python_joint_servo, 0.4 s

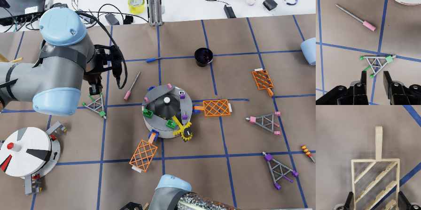R joints 155 -72 120 -137 -92 108, 89 130 29, 0 0 -100, -68 -73 0, 65. L joints -98 -94 -105 -59 97 75, 532 199 231, 21 10 -97, -97 -13 -22, 28. Camera 171 -8 803, 42 2 -91, -4 -100 -4
right.servo_j([2.710, -1.260, 2.090, -2.399, -1.604, 1.884])
right.gripper.move(0.065)
left.servo_j([-1.717, -1.640, -1.841, -1.022, 1.692, 1.317])
left.gripper.move(0.028)

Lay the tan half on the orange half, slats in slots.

right.servo_j([2.595, -1.470, 2.091, -2.191, -1.601, 1.981])
right.gripper.move(0.025)
left.servo_j([-1.688, -1.663, -1.828, -1.005, 1.621, 1.332])
